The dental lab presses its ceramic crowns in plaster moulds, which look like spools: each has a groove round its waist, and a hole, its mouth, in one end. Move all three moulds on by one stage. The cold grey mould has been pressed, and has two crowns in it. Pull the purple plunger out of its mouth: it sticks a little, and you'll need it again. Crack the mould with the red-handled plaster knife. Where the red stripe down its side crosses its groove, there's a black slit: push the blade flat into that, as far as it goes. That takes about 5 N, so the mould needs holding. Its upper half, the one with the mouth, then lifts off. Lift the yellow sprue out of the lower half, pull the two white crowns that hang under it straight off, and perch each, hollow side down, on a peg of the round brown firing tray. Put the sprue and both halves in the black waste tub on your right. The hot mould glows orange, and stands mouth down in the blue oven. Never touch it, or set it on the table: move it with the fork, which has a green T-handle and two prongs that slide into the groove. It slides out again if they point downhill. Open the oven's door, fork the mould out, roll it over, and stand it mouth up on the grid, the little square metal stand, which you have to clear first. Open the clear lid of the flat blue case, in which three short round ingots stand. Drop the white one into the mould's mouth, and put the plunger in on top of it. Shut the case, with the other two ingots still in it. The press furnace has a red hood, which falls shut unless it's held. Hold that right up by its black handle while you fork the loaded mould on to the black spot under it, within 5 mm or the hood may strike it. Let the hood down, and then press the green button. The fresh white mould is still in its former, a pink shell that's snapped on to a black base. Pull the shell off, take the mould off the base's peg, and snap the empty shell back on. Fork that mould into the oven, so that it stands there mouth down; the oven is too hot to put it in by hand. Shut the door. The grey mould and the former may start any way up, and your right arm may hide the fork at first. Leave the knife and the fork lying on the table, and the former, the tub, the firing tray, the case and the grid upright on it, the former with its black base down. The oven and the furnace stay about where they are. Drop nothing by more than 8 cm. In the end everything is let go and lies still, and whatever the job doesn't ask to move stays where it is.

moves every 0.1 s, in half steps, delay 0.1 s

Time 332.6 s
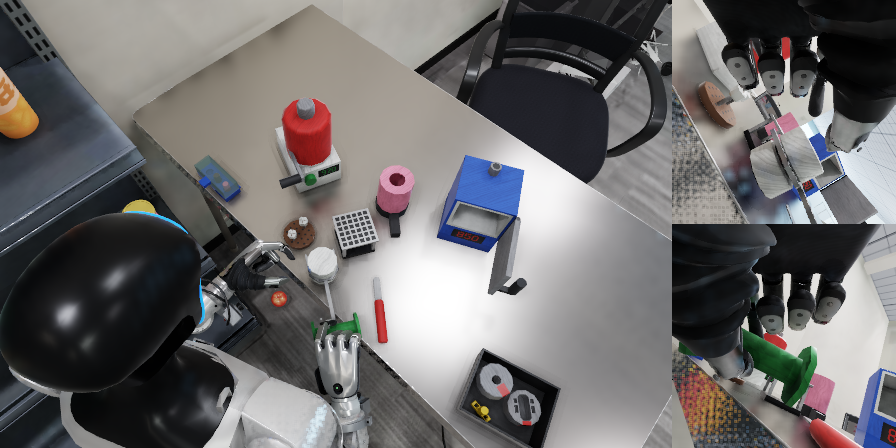C563 R501687290484562577513578439020e506653217 L479675317598511482520479596030e398664284

R493432496504512501490 L448472547516486526500
R491432497506510498490 L450476542516488524500
R515438502506516498490 L449472545517488522500
R540448502504522499490 L444472549518486526500
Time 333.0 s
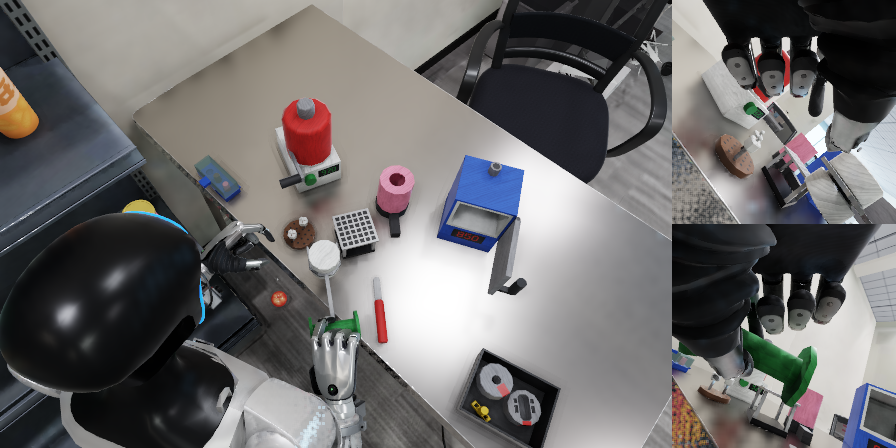C563 R500678289488561578509579439020e505648213 L471671323596525489517474595030e392658286

R547456502502524499490e512478490 L450474547518486524500
R562472504500526500490e518486499 L453472544517488522500
R573484505498526501490 L450472547517488522500
R578492503498526501490 L448472547518488524500
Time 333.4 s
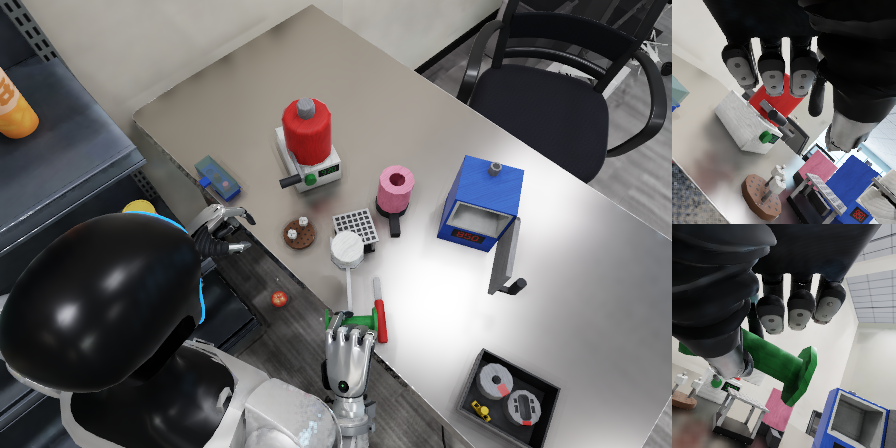C563 R510672290499561579500579439020e507646212 L462668330592539498516468593030e387650287

R583490506500526500490 L455472543517488520500
R586492507499526498490 L460474540516488518500
R583494506498526499490 L463476536515490516500
R585500510496526499490 L475482529512492511500
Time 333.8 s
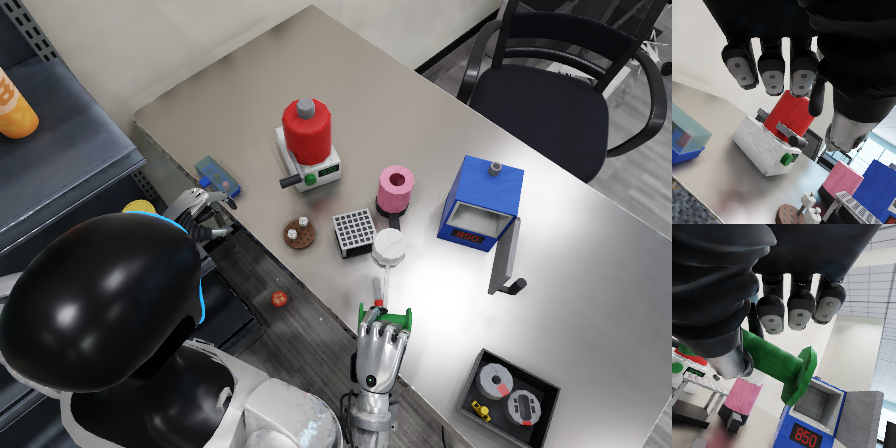C563 R523671291510562578491579439020e510646213 L455664335587549506515464592030e384643288

R588500513498526499490 L485486519508494506500
R577502514497522497490 L491490513505496503500
R569504514497518497490 L493492512504498501500
R561506515497516497490 L493492512505498503500
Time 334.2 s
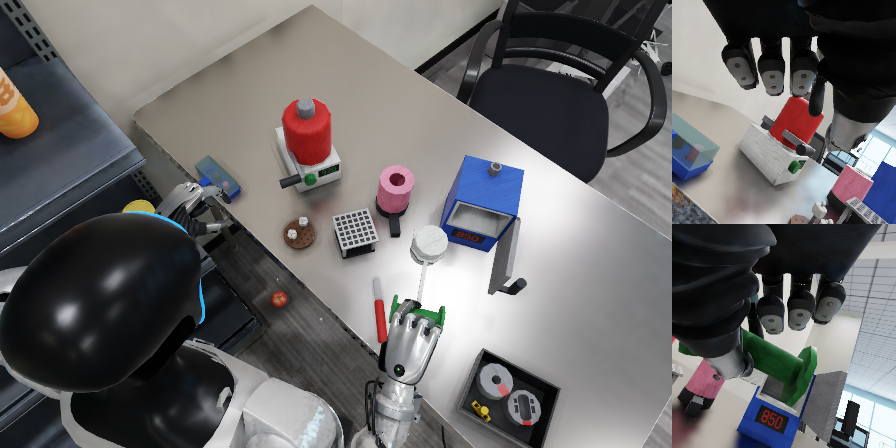C563 R535672294519563575483578439020e513648216 L454663336586550507514463592030e383641288

R557504514498514499490 L493494512505498503500
R547504511498512499490 L495496510
R535502506497508497490 L496498507
R531500505499506496490 L497498505
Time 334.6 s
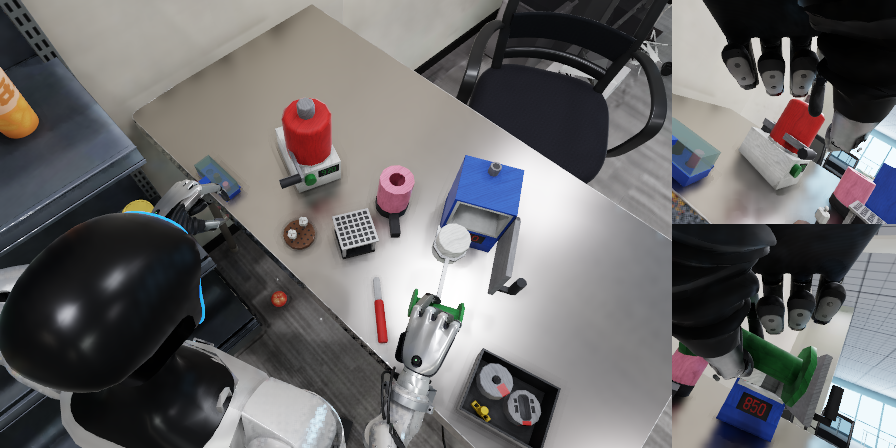C563 R541673296523564574479577440020e515649219 L453663337586551508514462591030e383641288

R529498506499506496490
R530498508499506496490
R527498506499506496490
R527498506499506496490
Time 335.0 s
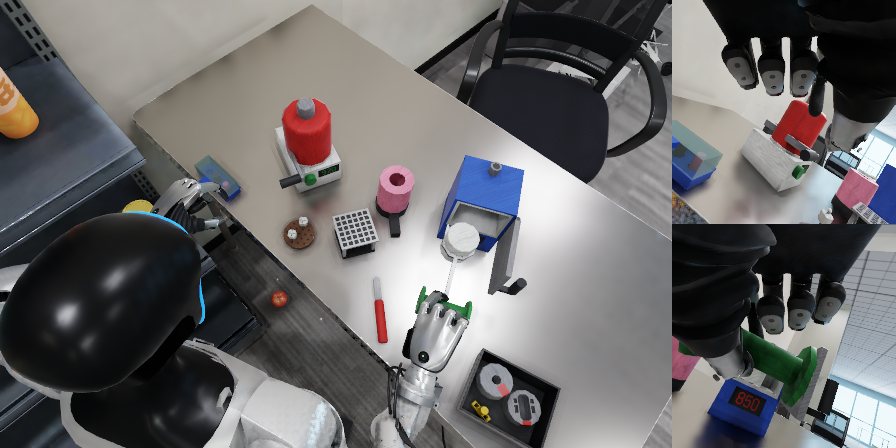C563 R544674297524564573478577440020e516650221 L453663337585551509514461591030e383641288

R527496506499506496490
R525496505499506496490
R520494502
R515494500
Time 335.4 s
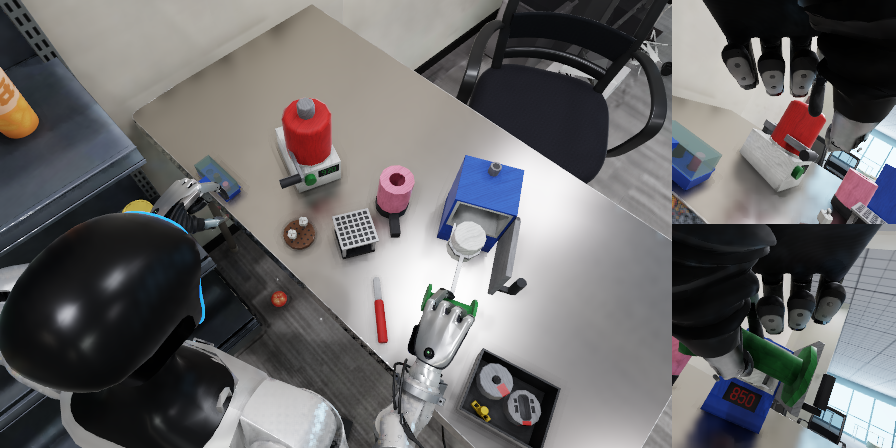C563 R547674298526565572477576440020e517651222 L453663337585551509514461591030e383641288

R513492500
R513492500
R511492501
R508494500
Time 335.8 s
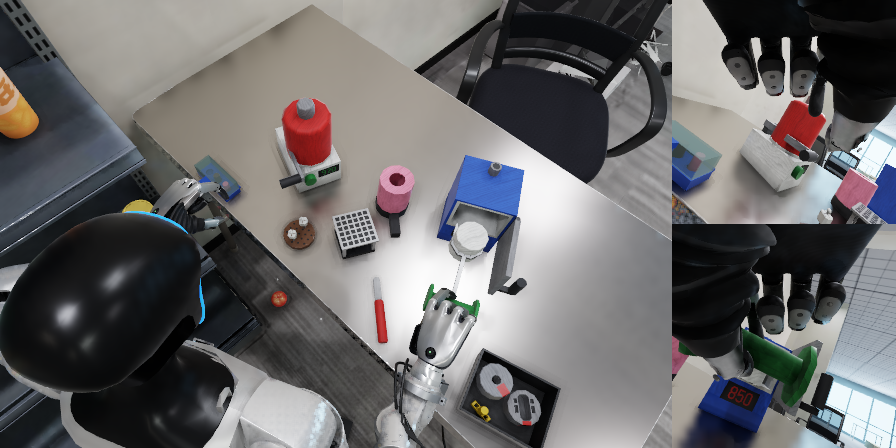C563 R547674298527565572477576440020e517651222 L453663337585551509514461591030e383641288

R506496500
R504498501
hold
hold
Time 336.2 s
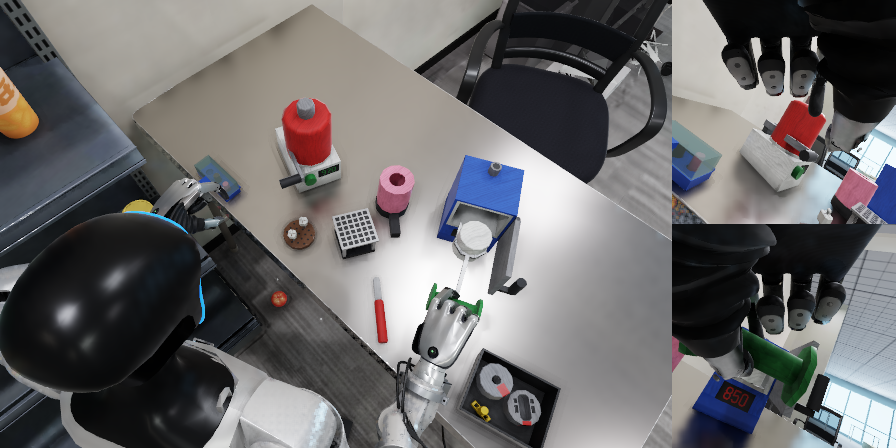C563 R548673298527564572477577440020e517651222 L453663337585551509514461591030e383641288

hold
R503498510
R506494519496500499490
R510496533
R512498540
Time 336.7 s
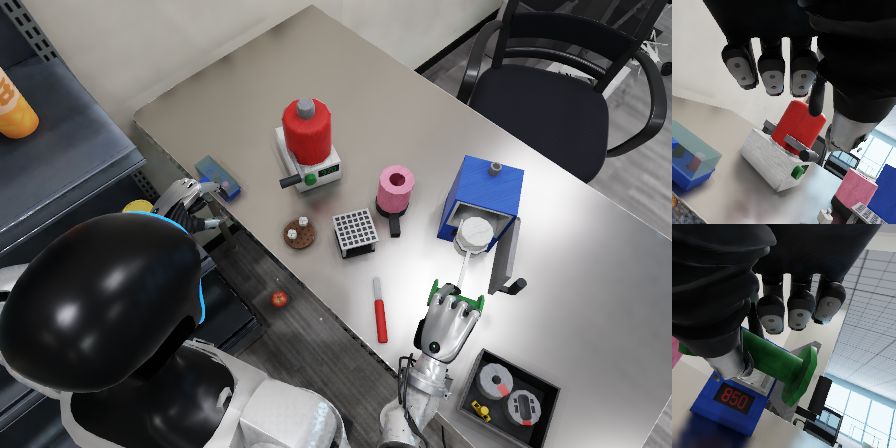C563 R550673301528565570477576439020e519651225 L453663337585551509514461591030e383641288

R513500550
R517506549
R510508533
R511508528
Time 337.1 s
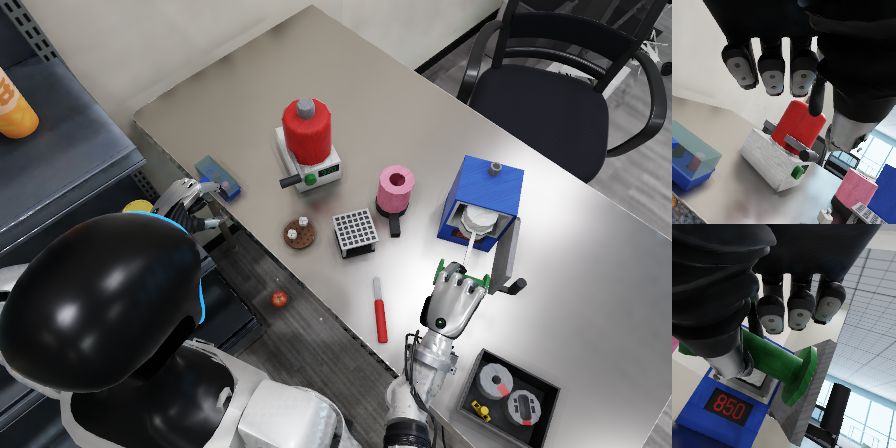C563 R552672309528565571477576439020e521654231 L453663337585551509514461591030e383641288

R509506529
R511502534
R507506523
R506506519
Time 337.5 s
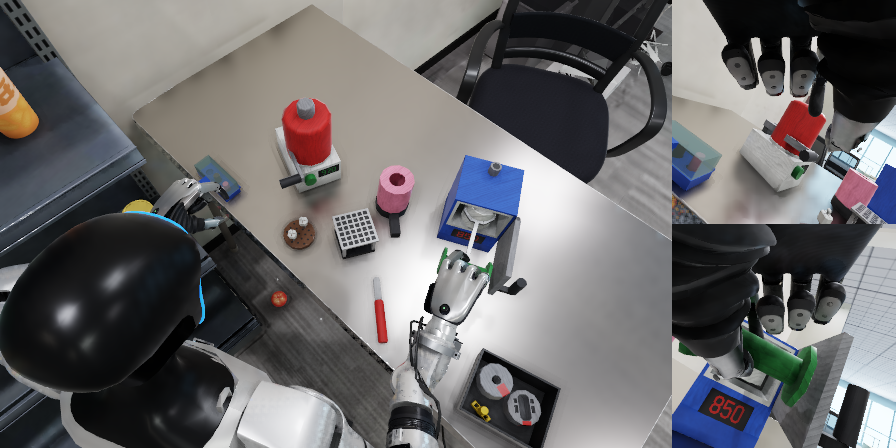C563 R554672314528565570477576439020e523655235 L453663337585551509514461591030e383641288

R503504518
R504502520
R503502518
R503502518
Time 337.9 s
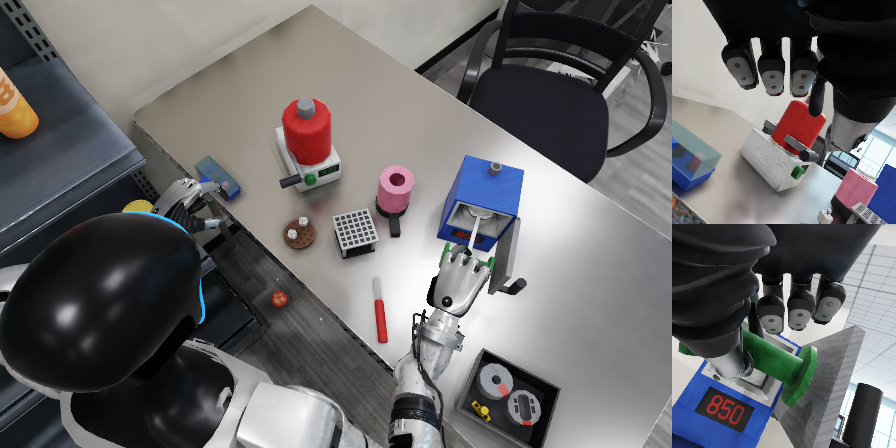C563 R556672317528565570477576439020e524655238 L453663337585551509514461591030e383641288

R501502518
R500502513
R499502509
R497502505
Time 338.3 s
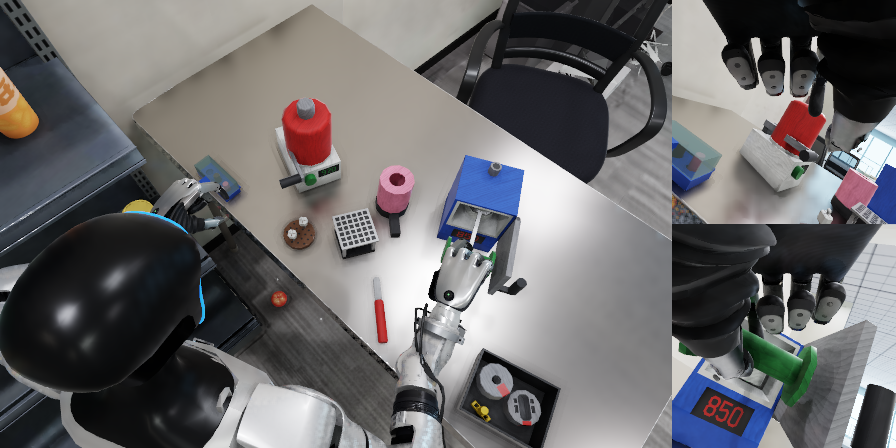C563 R556673318528566570478575438020e524655240 L453663337585551509514461591030e383641288

R497500505
R495500506
R495500506
R497500503
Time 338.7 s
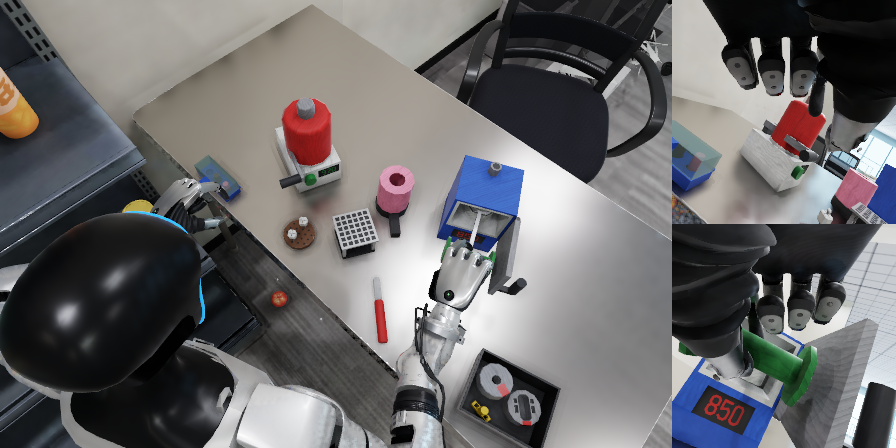C563 R556673319528566570478575438020e524655240 L453663337585551509514461591030e383641288

hold
hold
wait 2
R498502501496500501490
R498504499494500502490
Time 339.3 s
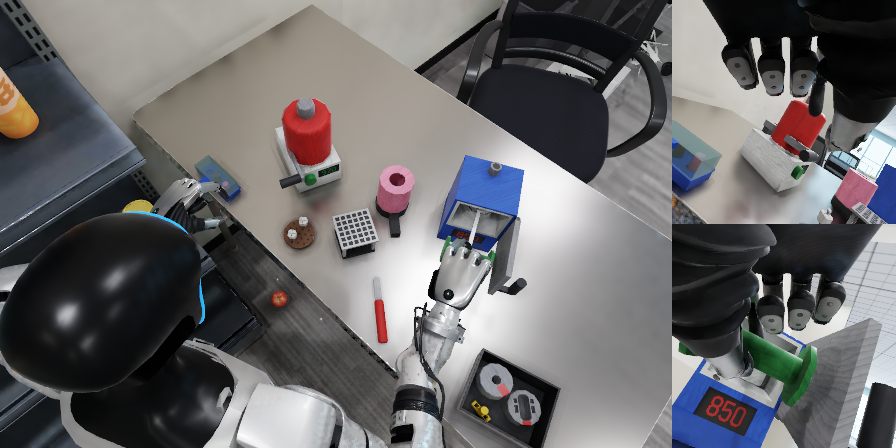C563 R556673319528566570477575438020e524655240 L453663337585551509514461591030e383641288

R498506499
R500504500
R502506499
R502510499
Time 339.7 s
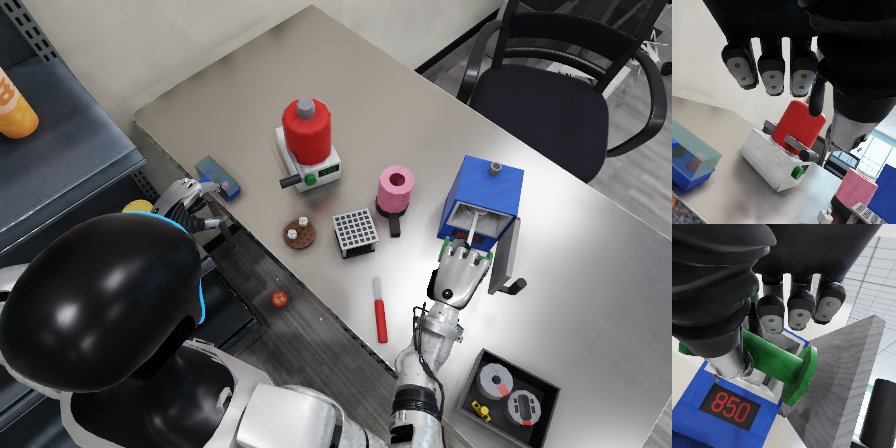C563 R556674319527567569476574437020e524655240 L453663337585551509514461591030e383641288

R500508500
R499508498
R499504498
R499504498
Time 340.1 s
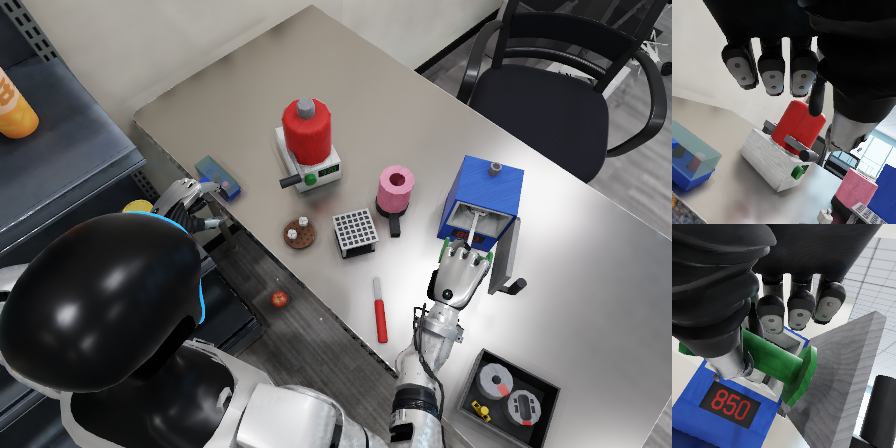C563 R556674319527567569477574437020e524656240 L453663337585551509514461591030e383641288

R499504498
R499504498
R499504498
R499504498
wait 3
R498504492
R493504485
R490504474
R488502468
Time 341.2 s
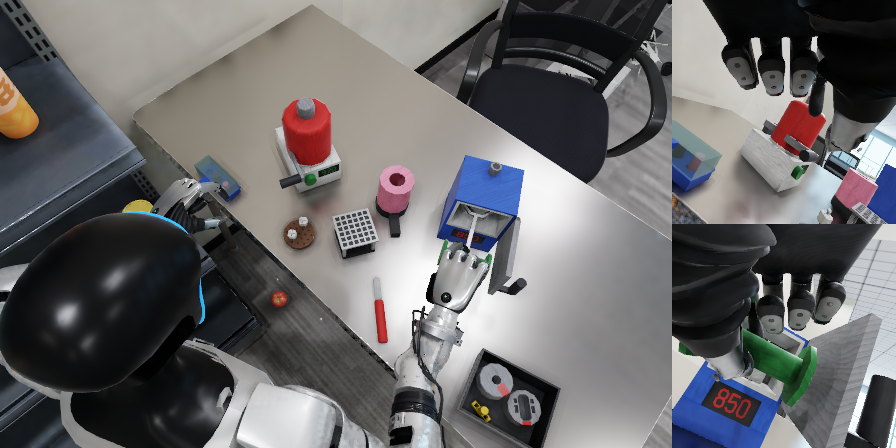C563 R555675317527567569478574437020e523655238 L453663337585551509514461591030e383641288

R488502468
R489502472
R491502478
R495502485
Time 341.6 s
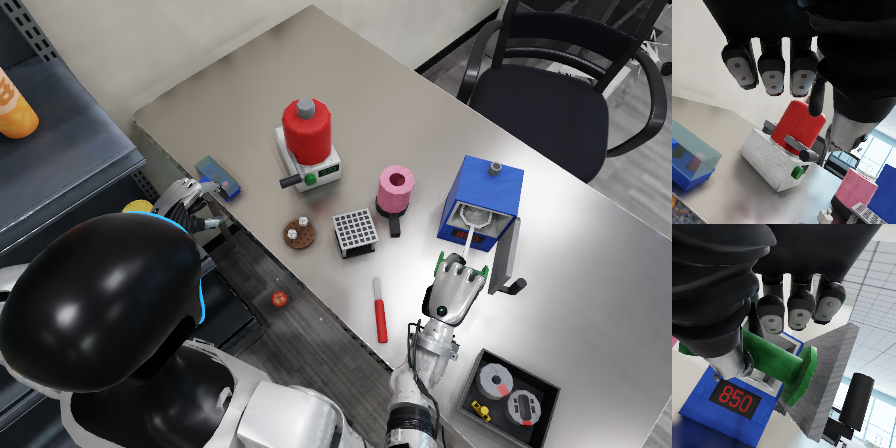C563 R553675312527567569477574437020e522655234 L453663337585551509514461591030e383641288

R496500487
R495500485
R493500485
R494496487
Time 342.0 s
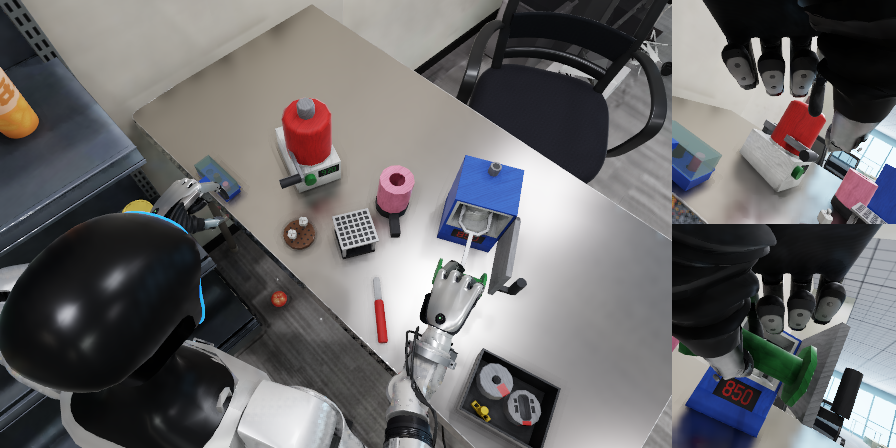C563 R552676309527569568476573436020e521654232 L453663337585551509514461591030e383641288

R495490491
R498490494
R499490498
R500490500
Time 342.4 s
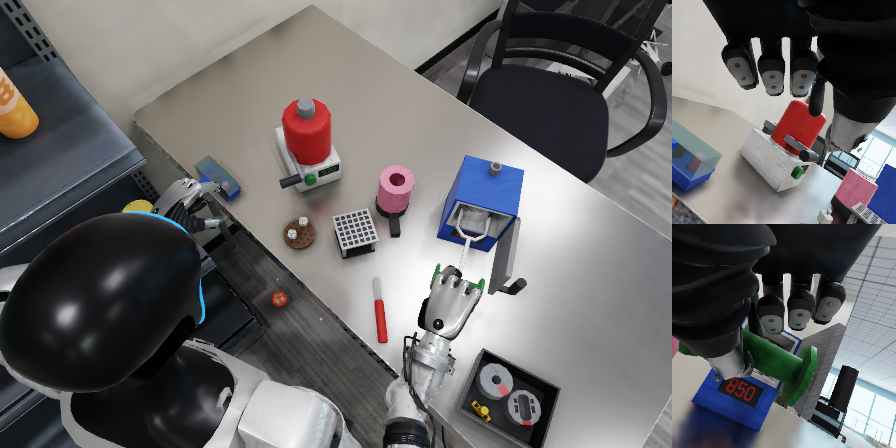C563 R551676308527569568476573436020e521653230 L453663337585551509514461591030e383641288

R500492500
R500492500
R502492499
R500494500
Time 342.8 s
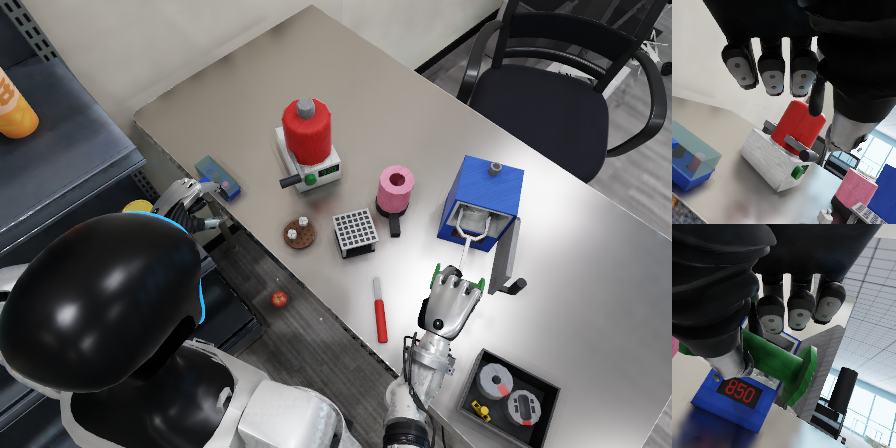C563 R551676308527568568476573436020e521653230 L453663337585551509514461591030e383641288

R501496502
hold
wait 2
R490498476
R480498450
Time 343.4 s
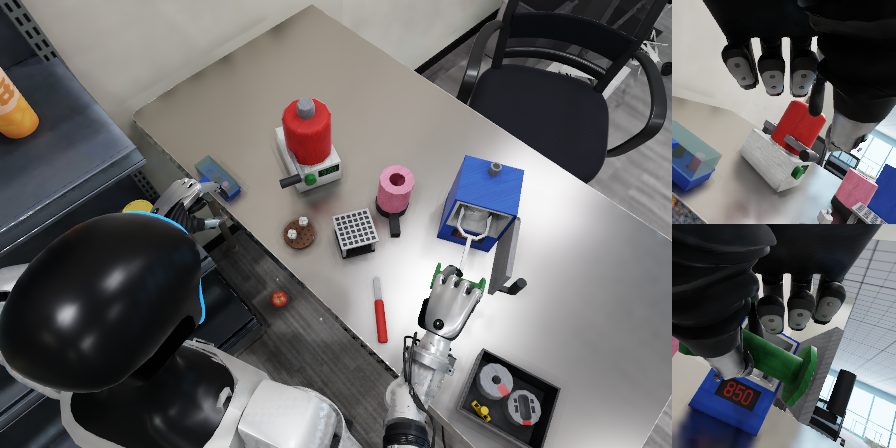C563 R551675307527568568477574436020e520653228 L453663337585551509514461591030e383641288

R474512435496498501490
R474524435492496502490
R482520462494496502490
R485534471490496503490
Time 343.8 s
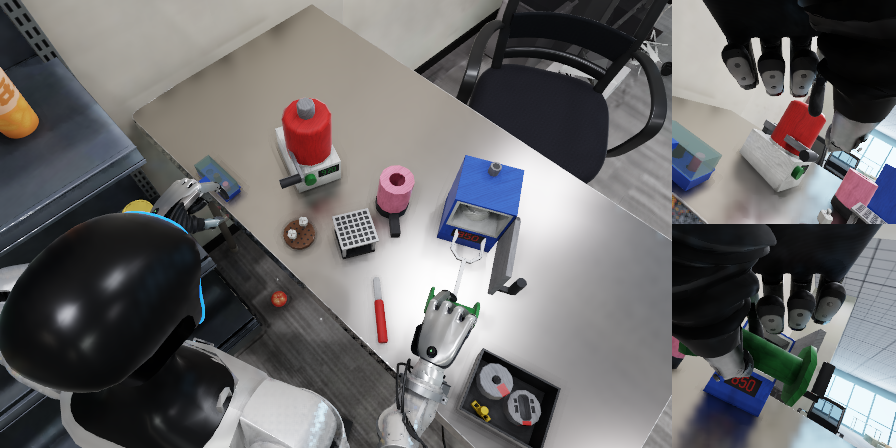C563 R547678295527571566477571433020e518650222 L453663337585551509514461591030e383641288

R489544478487494506490
R489556472483494507490
R491544478485496507490
R494538481489498505490
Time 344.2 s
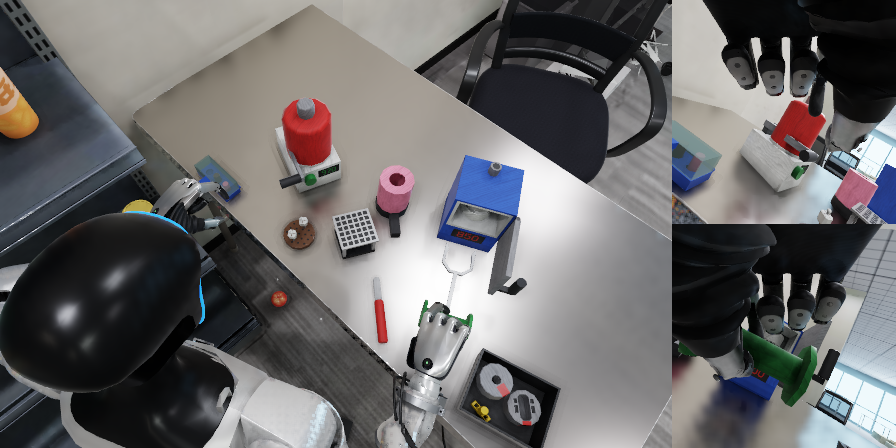C563 R546683293524574563478567429020e517650221 L453663337585551509514461591030e383641288

R495538485491500505490
R495540485493500504490
R495534489493500504490
R495528491495498504490
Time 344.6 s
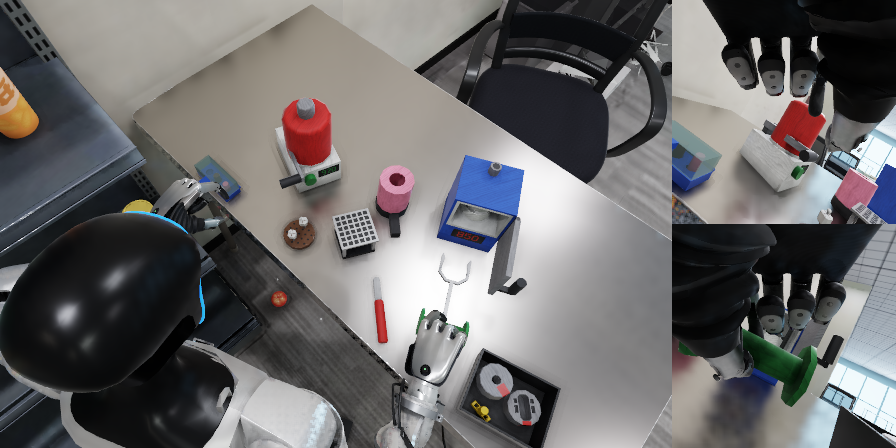C563 R546688291523576561477565428020e516650221 L453663337585551509514461591030e383641288

R496526493
R496528495
R496530495
R498526492
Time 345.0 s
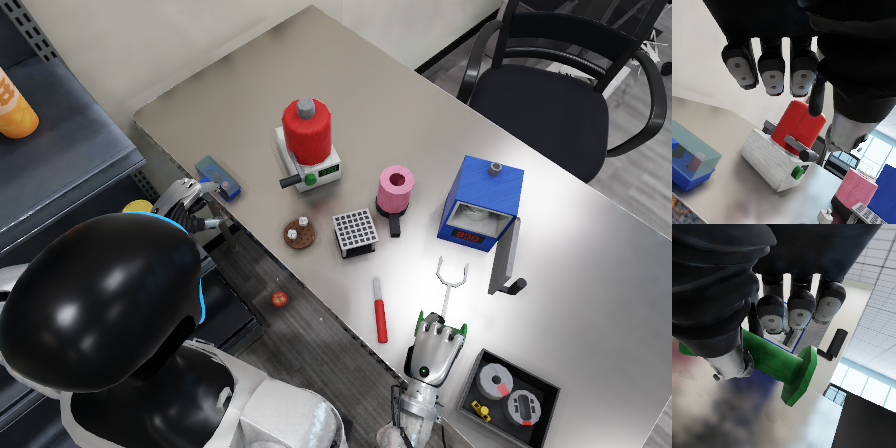C563 R546690291522576561478565427020e516652222 L453663337585551509514461591031e383641288

R498520492
R496514493
R496512495
R494510495
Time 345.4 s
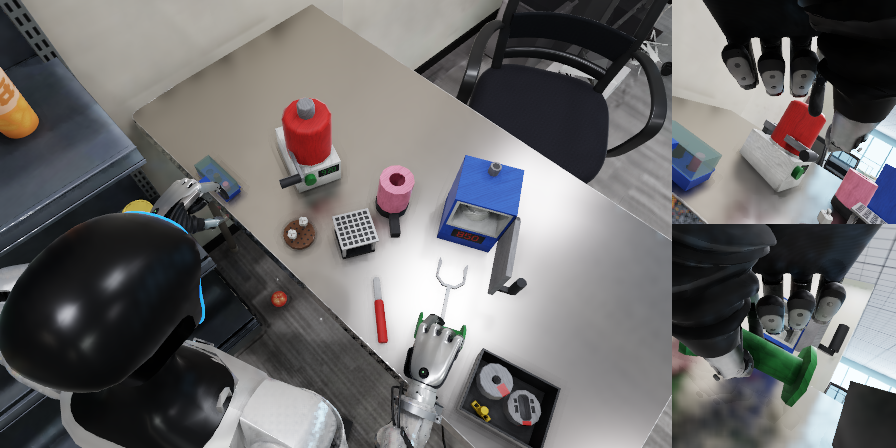C563 R546692291522576561478565427020e516652223 L453663337585551509514461591031e383641288

R496510495
R496508495
R499506496
R499504498
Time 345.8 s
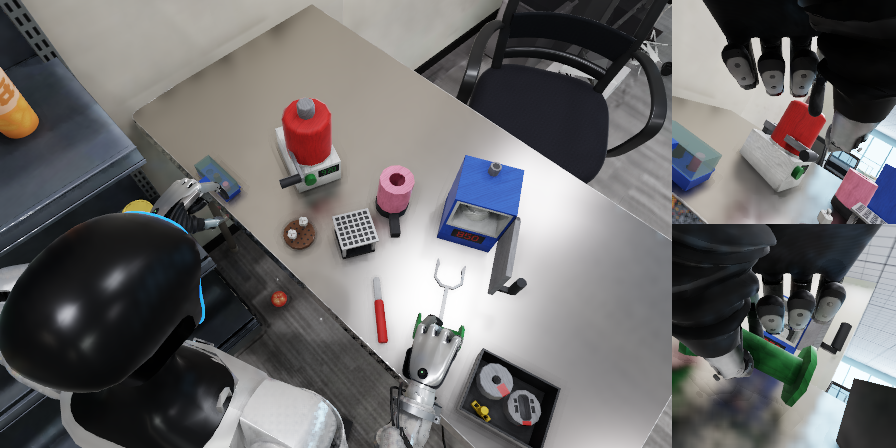C563 R545692291521577560478564426020e516652223 L453663337585551509514461591031e383641288

hold
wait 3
R502500499500502500514
R502500499500502500513
R500500500500500500512
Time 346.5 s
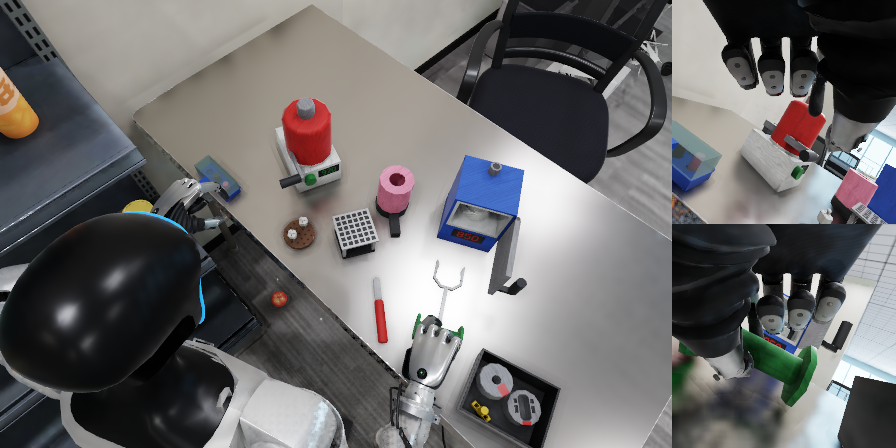C563 R545693291521577560477564426025e515653223 L453663337585551509514461591031e383641288

hold
hold
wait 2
R498476494500500500510
R496454487500500500510
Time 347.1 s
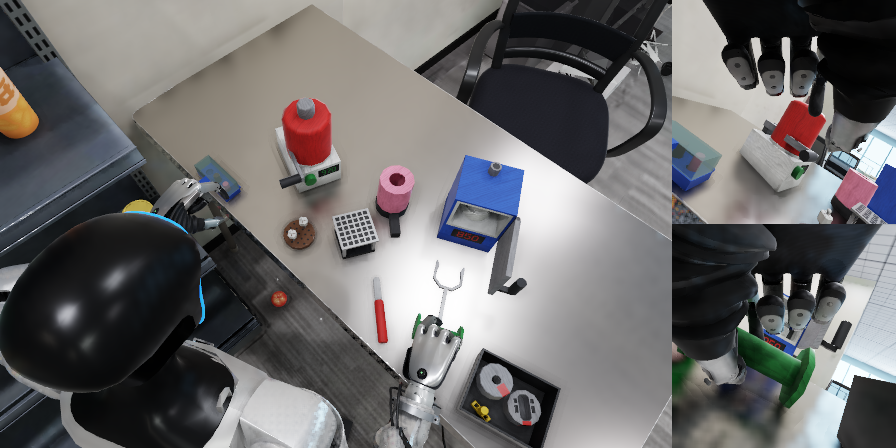C563 R545693290521577560477563426031e516651222 L453663337585551509514461591031e383641288

R508436491504502511505
R524430503507506523500
R538438514507508536500
R543446516507508544500
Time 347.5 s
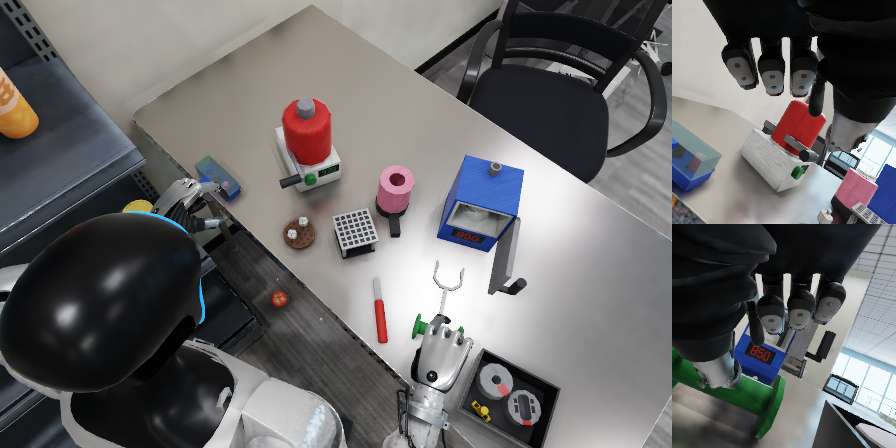C563 R548683289514579560468561427034e518644218 L453663337585551509514461591031e383641288

R547450517508510546500
R549450516510510547500
R551450516510510545500
R553450515508510546500
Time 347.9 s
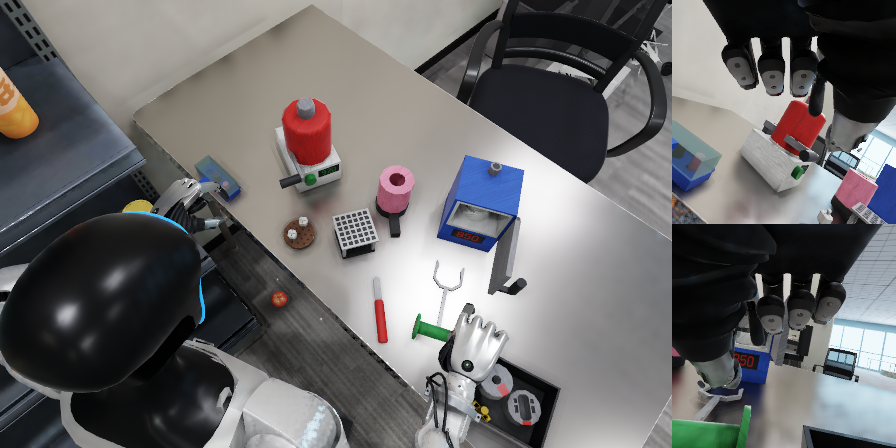C563 R555675292495578562449552431034e523638219 L453663337585551509514461591031e383641288

R554450513508512546496
R554448513510512545500
R556448512510512545500
R557444514510510545500
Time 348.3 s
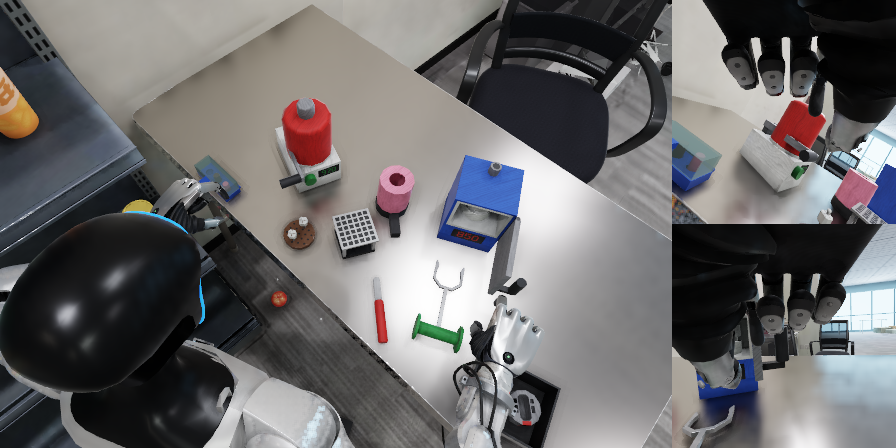C563 R564669293478573565432536436034e527634222 L453663337585551509514461591031e383641288

R559450513510512545500
R559456513510512545500
R558480512510512545500
R554502511509512541500
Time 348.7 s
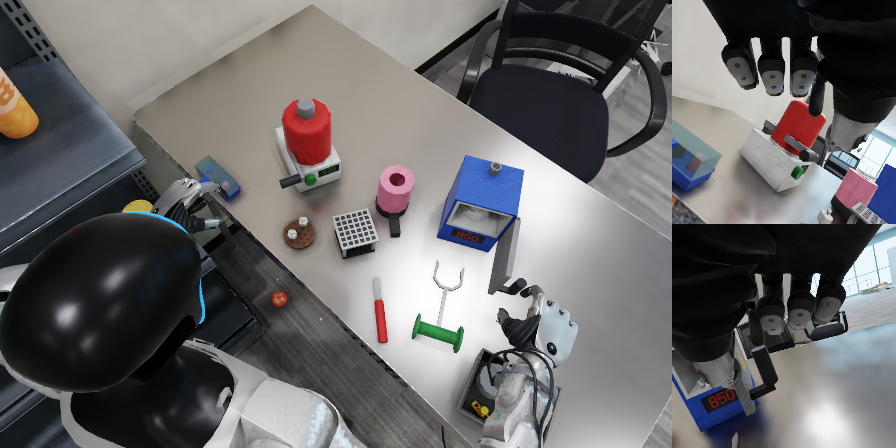C563 R572663297463562569421518441034e531634228 L453663337585551509514461591031e383641288

R539512503505508530500
R529520499503508522500
R521522500501506518500
R519520507503506516500
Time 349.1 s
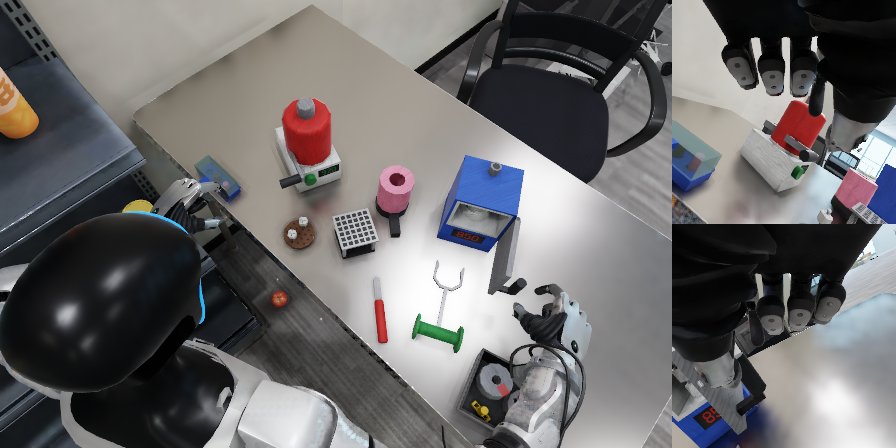C563 R577667298456554572417506445034e533638235 L453663337585551509514461591031e383641288

R516516505502504514500
R514512504502504512500
R511508501502502508500
R506502505
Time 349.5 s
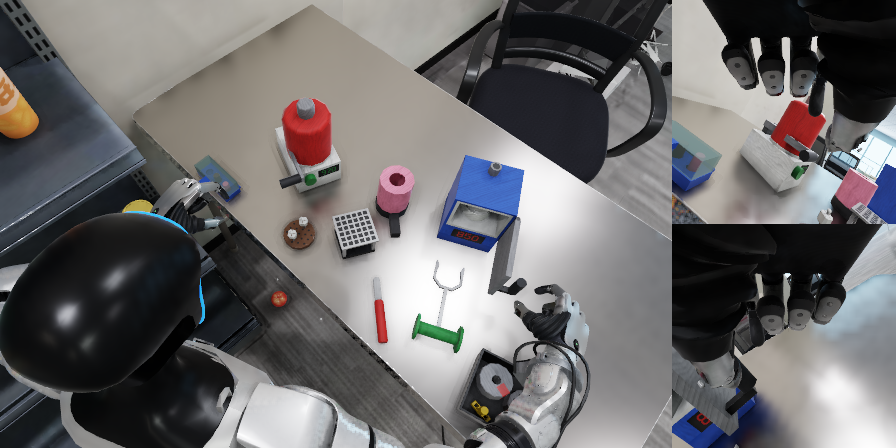C563 R579670299454550573415500447034e534640239 L453663337585551509514461591031e383641288

R499496511
R494494514
R496494514
R500494508
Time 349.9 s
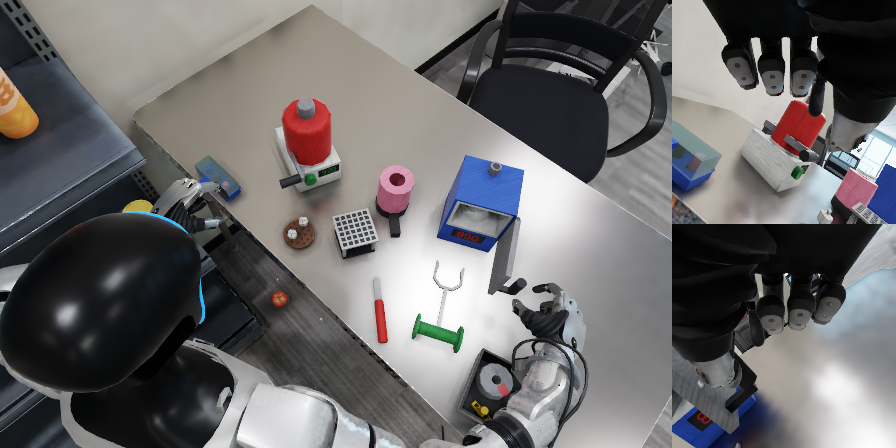C563 R578671301453549573416499446034e534641240 L453663337585551509514461591031e383641288

R503494503
R503492503
R503490503
R503490503
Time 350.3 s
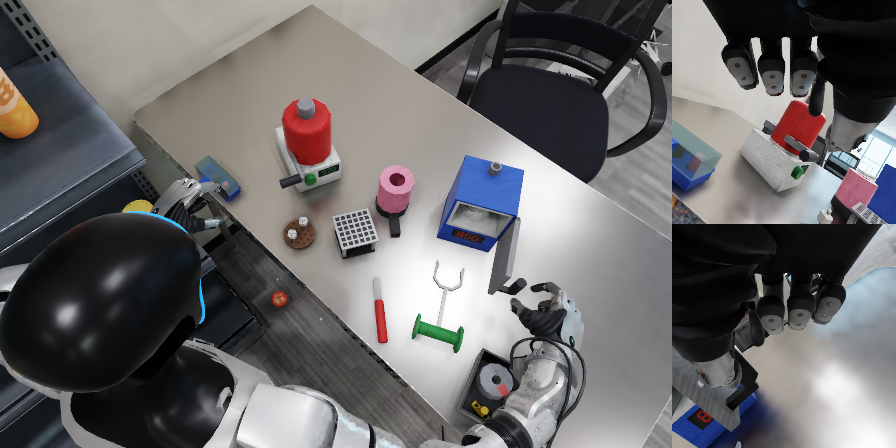C563 R578671301453549573415499447034e534641240 L453663337585551509514461591031e383641288

R503492503
R504492501
R502494501
R502496501
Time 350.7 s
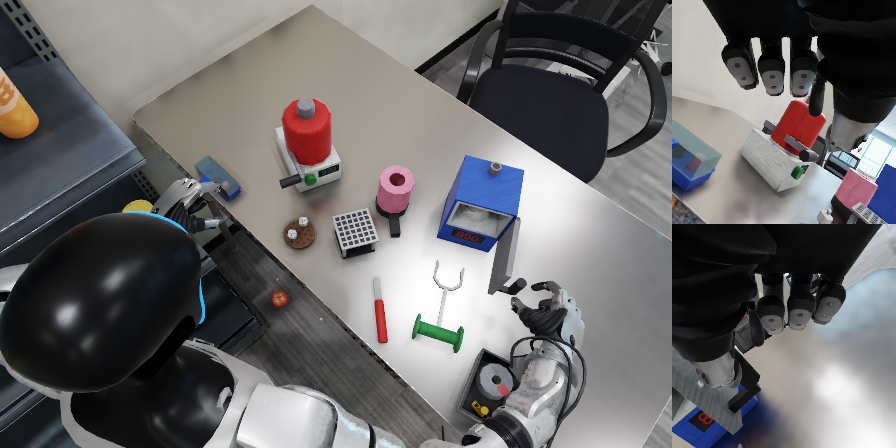C563 R578671301453549574415500447034e534641240 L453663337585551509514461591031e383641288

hold
hold
hold
hold
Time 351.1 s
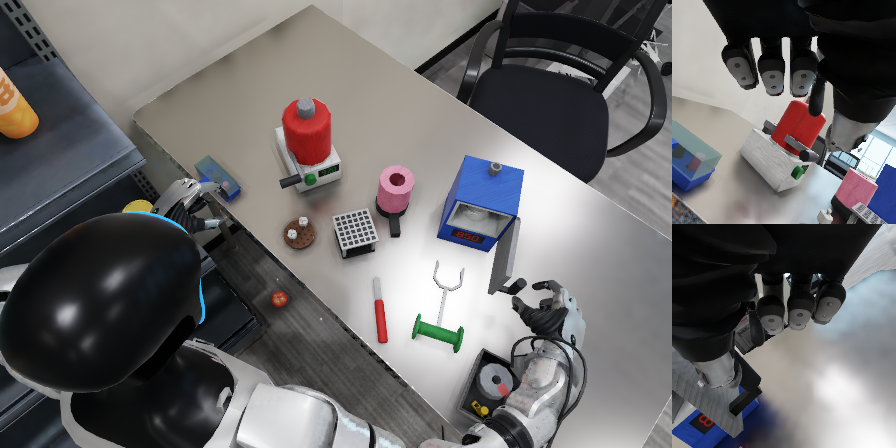C563 R579670301454549574415500447034e534641240 L453663337585551509514461591031e383641288

hold
R496500507
R491500513
R489502518
R491502513
R493506511
R489504512
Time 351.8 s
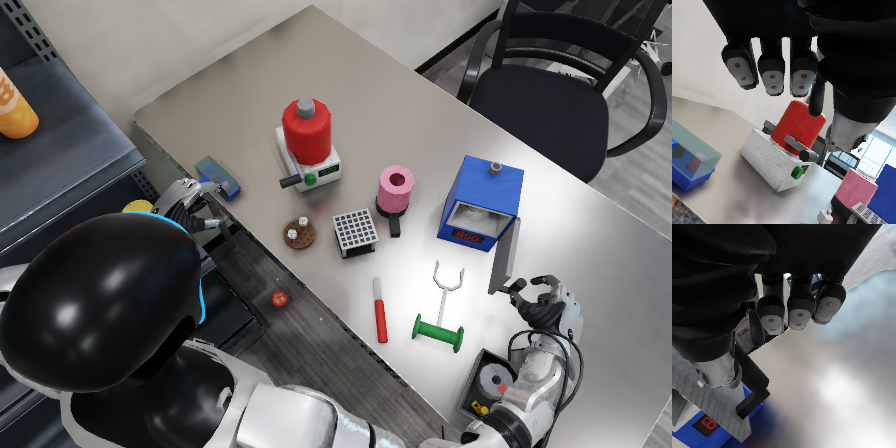C563 R578670303454549574415500447034e534641241 L453663337585551509514461591031e383641288

R488504516
R488506514
R492508509
R493506504
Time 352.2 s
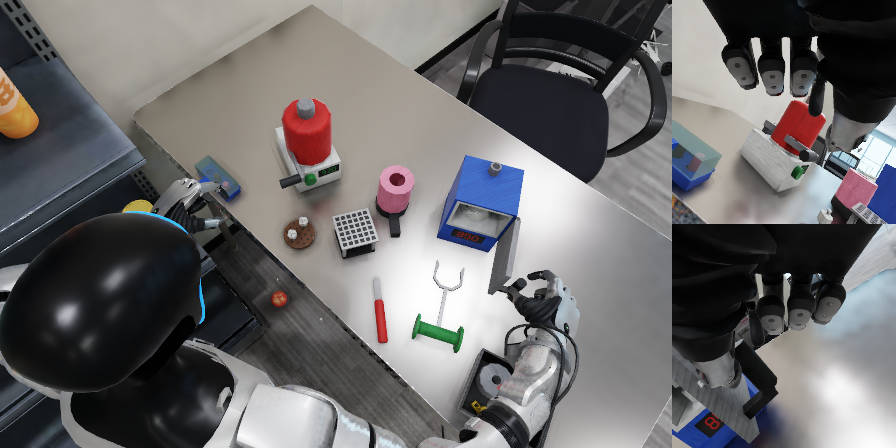C563 R577670306454549574415501447034e534641241 L453663337585551509514461591031e383641288

R494506502
R494506502
R494506502
R494506502
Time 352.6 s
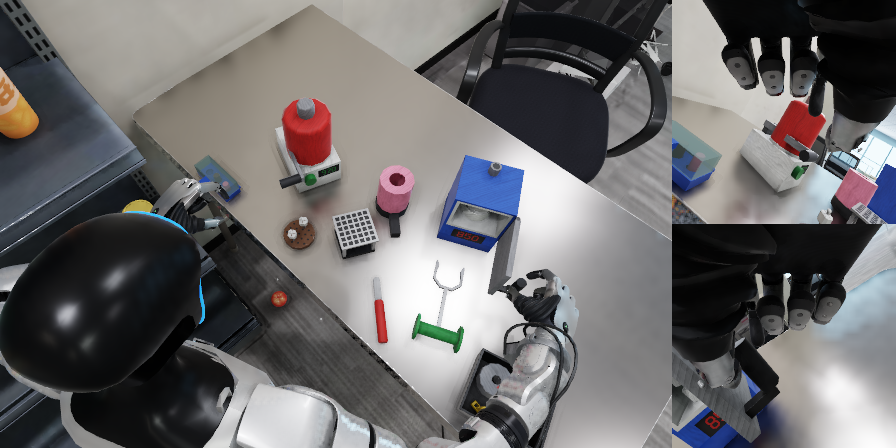C563 R576670306454549574415501447034e534641241 L453663337585551509514461591031e383641288

R496504501
R498504501
hold
hold
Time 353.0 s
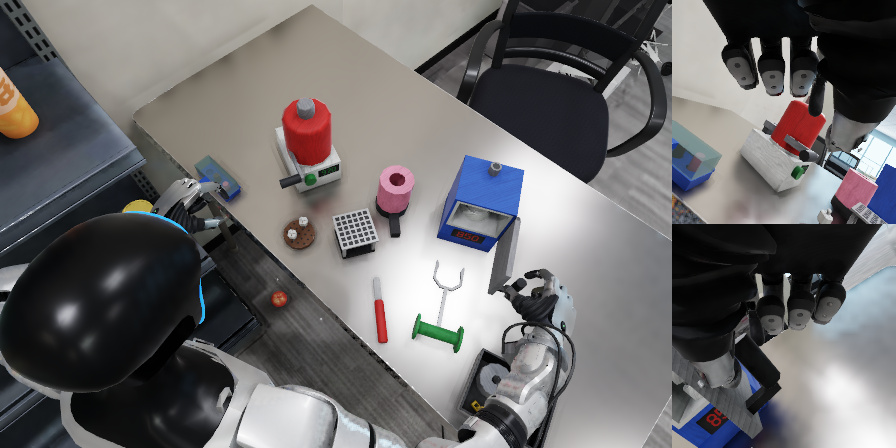C563 R576670306454549574415500447034e534641241 L453663337585551509514461591031e383641288

hold
R500500500500500500477
R500500500500500500477
R500500500500500500491
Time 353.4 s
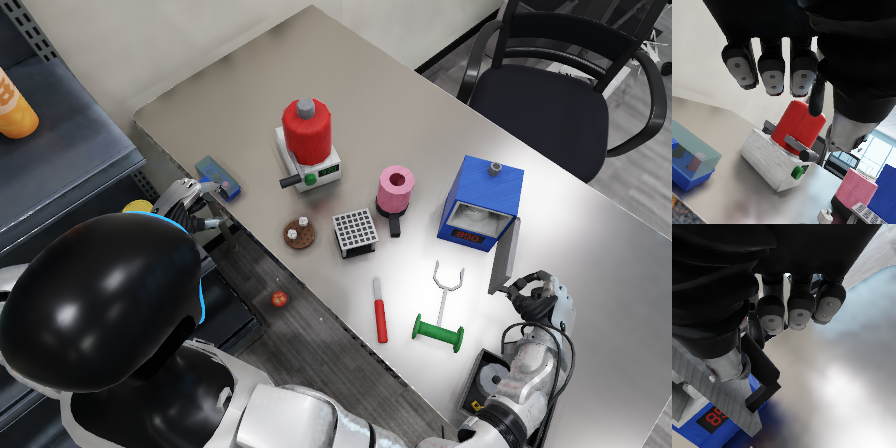C563 R576670306454549574415500447016e533641241 L453663337585551509514461591031e383641288

hold
hold
hold
R500500500500500500505
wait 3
R484500501
R468500499500498500500
R455500503
